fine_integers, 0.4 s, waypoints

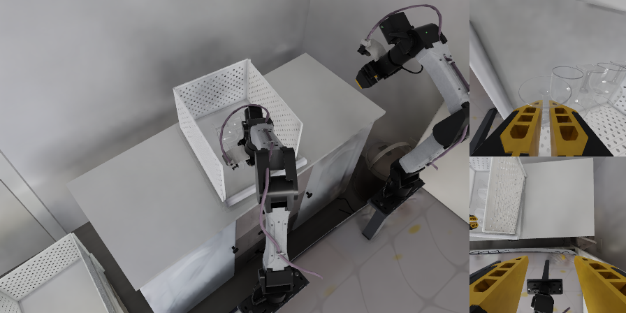R 271 -326 346, 44 -1 -90, -2 -100 0, 65. L 389 57 107, 27 -7 -96, 95 -16 27, 7. Camera -193 575 1169, 47 -37 -80, -61 -79 0
27083,-32623,34617,30593,-381,7107,6477,38918,5693,10664,22280,18692,2383,708

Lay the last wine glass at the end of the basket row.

27099,-32622,34625,30592,-382,7111,6456,38297,5985,6937,22739,19075,1830,166
